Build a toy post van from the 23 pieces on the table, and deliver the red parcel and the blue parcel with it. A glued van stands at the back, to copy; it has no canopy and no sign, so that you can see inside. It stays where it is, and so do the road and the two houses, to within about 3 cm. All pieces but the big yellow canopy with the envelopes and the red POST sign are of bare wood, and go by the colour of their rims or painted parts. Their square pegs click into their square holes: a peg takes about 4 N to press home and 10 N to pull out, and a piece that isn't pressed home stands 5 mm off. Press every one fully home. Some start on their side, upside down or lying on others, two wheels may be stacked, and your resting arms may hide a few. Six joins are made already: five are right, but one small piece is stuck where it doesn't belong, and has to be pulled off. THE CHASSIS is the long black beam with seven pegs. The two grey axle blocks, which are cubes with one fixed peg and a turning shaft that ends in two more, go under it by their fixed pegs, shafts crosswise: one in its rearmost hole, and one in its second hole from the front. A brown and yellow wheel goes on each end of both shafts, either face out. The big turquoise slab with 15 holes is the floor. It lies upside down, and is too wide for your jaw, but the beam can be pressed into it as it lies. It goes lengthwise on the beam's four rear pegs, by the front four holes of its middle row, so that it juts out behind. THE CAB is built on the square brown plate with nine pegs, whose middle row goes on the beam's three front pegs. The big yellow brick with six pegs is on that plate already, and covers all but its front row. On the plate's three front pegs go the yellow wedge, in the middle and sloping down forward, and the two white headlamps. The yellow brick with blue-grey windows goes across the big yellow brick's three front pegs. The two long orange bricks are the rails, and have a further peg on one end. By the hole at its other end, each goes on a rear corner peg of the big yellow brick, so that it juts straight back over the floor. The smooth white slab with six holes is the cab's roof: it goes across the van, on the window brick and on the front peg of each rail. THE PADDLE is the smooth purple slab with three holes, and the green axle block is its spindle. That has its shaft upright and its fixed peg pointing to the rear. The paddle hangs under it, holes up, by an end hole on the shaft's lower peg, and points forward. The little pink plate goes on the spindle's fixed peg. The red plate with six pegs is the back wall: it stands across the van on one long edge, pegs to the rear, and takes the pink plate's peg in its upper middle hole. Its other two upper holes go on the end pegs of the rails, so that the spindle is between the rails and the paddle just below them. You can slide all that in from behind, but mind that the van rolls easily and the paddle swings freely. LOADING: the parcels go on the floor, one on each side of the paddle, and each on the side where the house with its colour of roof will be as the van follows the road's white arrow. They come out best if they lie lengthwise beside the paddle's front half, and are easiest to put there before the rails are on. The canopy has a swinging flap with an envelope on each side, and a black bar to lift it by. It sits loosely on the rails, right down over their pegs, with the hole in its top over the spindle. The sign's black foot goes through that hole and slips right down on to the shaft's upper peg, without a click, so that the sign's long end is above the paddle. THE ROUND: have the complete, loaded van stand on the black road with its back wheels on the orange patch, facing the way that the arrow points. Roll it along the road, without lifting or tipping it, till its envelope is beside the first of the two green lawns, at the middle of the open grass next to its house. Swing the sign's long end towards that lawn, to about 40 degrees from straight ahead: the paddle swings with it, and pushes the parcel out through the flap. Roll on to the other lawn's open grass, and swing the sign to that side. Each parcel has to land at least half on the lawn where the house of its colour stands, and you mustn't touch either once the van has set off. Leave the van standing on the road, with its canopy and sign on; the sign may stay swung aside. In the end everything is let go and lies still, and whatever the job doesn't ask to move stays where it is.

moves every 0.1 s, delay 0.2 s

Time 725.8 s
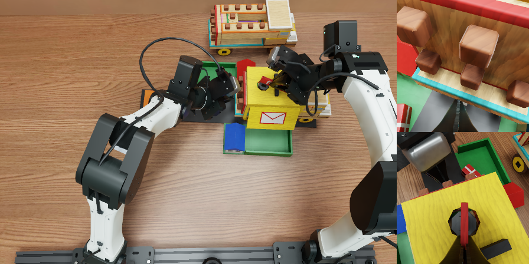C570 R543682347444577532546497589004 L521709350578557525531499405000

R500505498495521500496
R500505498495519500496
R500505499495514500497
R500505499496510499497
R500505499497506499497
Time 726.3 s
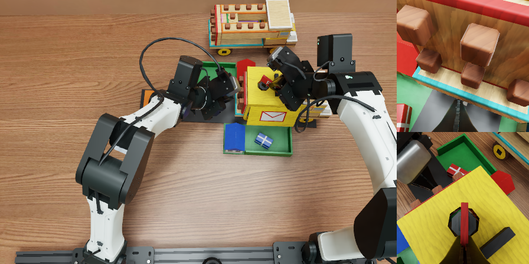C570 R542681346453577543567500575004 L521709350578557525531499405000

R500505499498503499497
R499505499
R499505499
R499505499
R500505499
